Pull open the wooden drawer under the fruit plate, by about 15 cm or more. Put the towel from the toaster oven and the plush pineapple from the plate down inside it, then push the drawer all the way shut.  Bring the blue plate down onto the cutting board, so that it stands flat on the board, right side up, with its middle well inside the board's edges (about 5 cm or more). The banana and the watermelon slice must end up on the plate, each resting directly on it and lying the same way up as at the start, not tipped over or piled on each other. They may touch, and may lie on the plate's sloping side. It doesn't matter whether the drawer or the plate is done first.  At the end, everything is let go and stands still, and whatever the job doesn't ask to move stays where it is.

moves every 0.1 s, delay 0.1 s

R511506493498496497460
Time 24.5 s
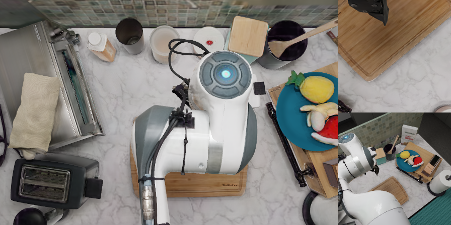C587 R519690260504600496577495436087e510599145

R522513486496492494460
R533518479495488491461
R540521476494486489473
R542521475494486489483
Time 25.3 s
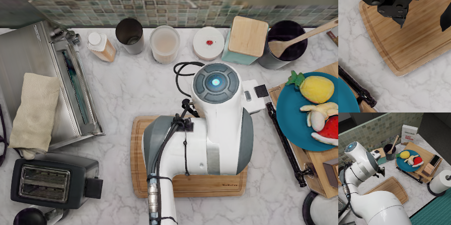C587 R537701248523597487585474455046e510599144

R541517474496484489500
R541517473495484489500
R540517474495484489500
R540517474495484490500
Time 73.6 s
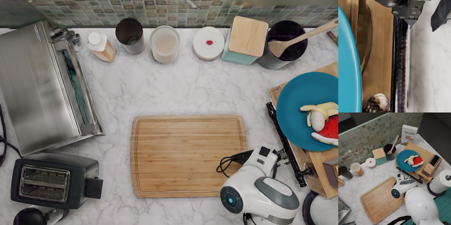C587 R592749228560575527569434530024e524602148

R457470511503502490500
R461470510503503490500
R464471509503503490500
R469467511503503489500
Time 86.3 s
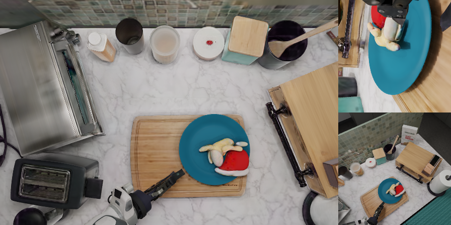C587 R507744209570555545545417532051e495598137

R501479494499500501531
R502492491498499501522
R502500490497500501512
R500502490496500502500
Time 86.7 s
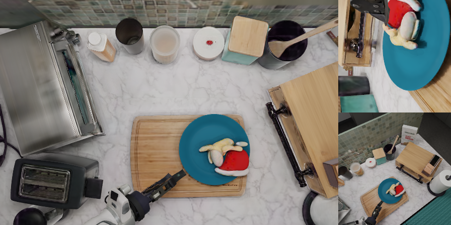C587 R507736210571554546545416530087e496597126

R499502491496500502500
R500499494
R501497497
R502498499
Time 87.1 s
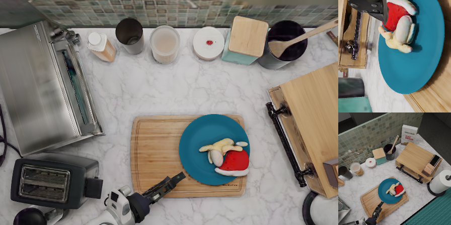C587 R506737208570556545546417532087e497597124

R502499500
hold
R501502501
R500502501
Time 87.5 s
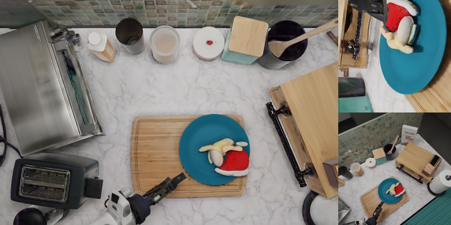C587 R507736208569556545546417532087e497597121

R499502501
R499502500
R498502500
R499502500
R499502500
R499502501
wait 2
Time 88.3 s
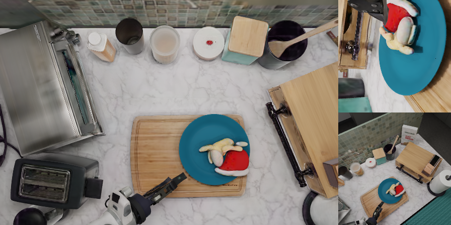C587 R507737208570556544546418533087e497597122

R499500502
R499499502
R500499502
hold
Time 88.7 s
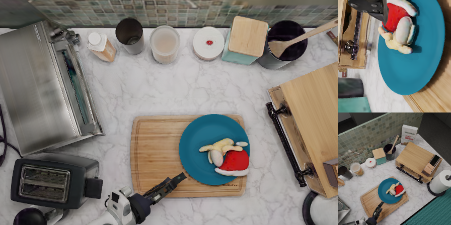C587 R506737208569557544546418533087e497597122

hold
hold
hold
hold
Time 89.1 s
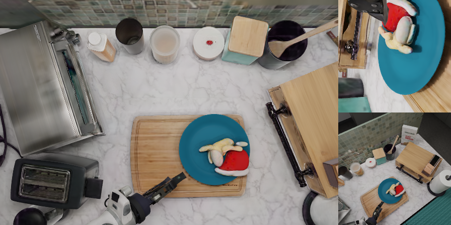C587 R507737208569557544546418533087e497597122

hold
hold
hold
hold
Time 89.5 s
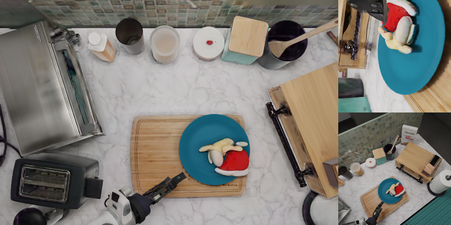C587 R507737208569557544546418533087e497597122

hold
hold
hold
hold
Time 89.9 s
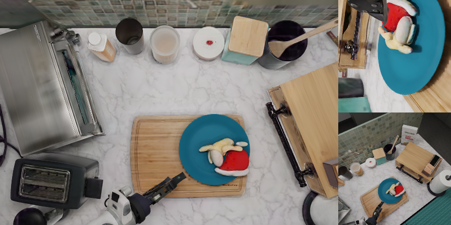C587 R507737208569557544546418533087e497597122

done
